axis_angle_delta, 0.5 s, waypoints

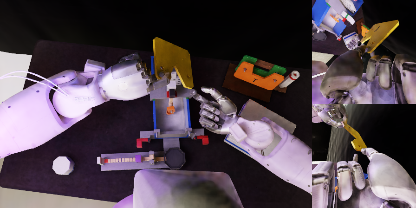R 461 -55 277, 38 68 62, 8 -69 71, 20, tips -55 -80 195, -48 -104 194, -28 -77 100, -9 -79 93, 10 -87 83. L 453 59 383, 60 -54 -59, 10 -68 73, 5, tips -43 89 191, -44 101 190, -23 75 103, -3 77 97, 16 85 87. Camera 180 48 1045, 29 2 -96, 8 -100 0

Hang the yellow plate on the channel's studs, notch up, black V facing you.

right position: -0.2 -7.2 -0.5; rotation: -0.68 -0.72 0.13 36.9; gripper: 2.2; thumb: 0.0 -0.1 0.0; index: 0.0 0.1 0.0
left position: -3.4 0.1 -3.6; rotation: -0.45 0.86 0.23 37.9; gripper: 0.0; thumb: 0.0 0.0 0.0; index: 0.0 0.0 0.0; ring: 0.0 0.0 0.0
